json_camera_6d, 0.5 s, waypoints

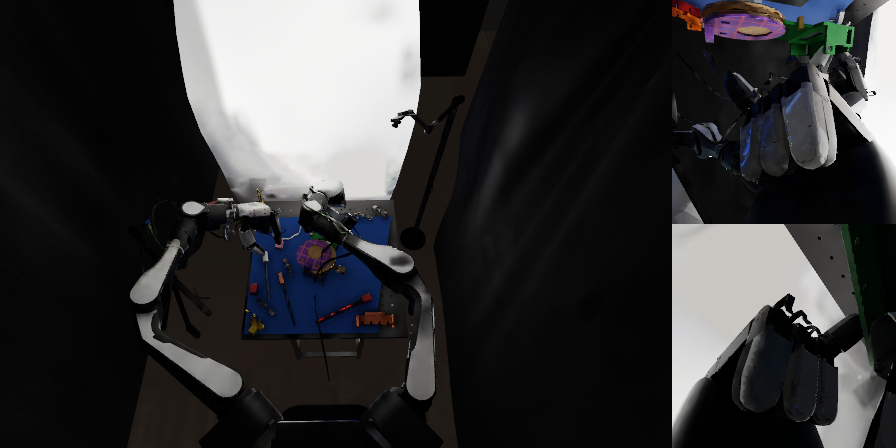R -29 -32 1321, -39 35 85, -35 80 -48, 4, tips 47 88 63, 48 58 68, 27 75 4, 40 74 -11, 54 71 -26. L -194 66 1197, 61 78 -14, 77 -55 34, 40, tips 28 -108 73, 29 -45 76, 13 -73 13, 26 -76 -3, 41 -77 -15. Camera 1206, 0 -53 -85
{"right": {"position": [-0.029, -0.032, 1.321], "rotation": [0.853, 0.487, 0.189, -0.350, 0.802, -0.484], "gripper": 0.004, "thumb": [0.047, 0.088, 0.063], "index": [0.048, 0.058, 0.068], "middle": [0.027, 0.075, 0.004], "ring": [0.040, 0.074, -0.011], "little": [0.054, 0.071, -0.026]}, "left": {"position": [-0.194, 0.066, 1.197], "rotation": [-0.184, 0.319, 0.930, 0.767, -0.545, 0.339], "gripper": 0.040, "thumb": [0.028, -0.108, 0.073], "index": [0.029, -0.045, 0.076], "middle": [0.013, -0.073, 0.013], "ring": [0.026, -0.076, -0.003], "little": [0.041, -0.077, -0.015]}}

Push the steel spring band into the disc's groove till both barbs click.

{"right": {"position": [-0.029, -0.034, 1.323], "rotation": [0.854, 0.486, 0.187, -0.344, 0.796, -0.498], "gripper": 0.000, "thumb": [0.047, 0.088, 0.063], "index": [0.048, 0.058, 0.068], "middle": [0.027, 0.075, 0.004], "ring": [0.040, 0.074, -0.011], "little": [0.054, 0.071, -0.026]}, "left": {"position": [-0.194, 0.066, 1.197], "rotation": [-0.185, 0.320, 0.929, 0.766, -0.546, 0.340], "gripper": 0.045, "thumb": [0.028, -0.108, 0.073], "index": [0.029, -0.045, 0.076], "middle": [0.013, -0.073, 0.013], "ring": [0.026, -0.076, -0.003], "little": [0.041, -0.077, -0.015]}}
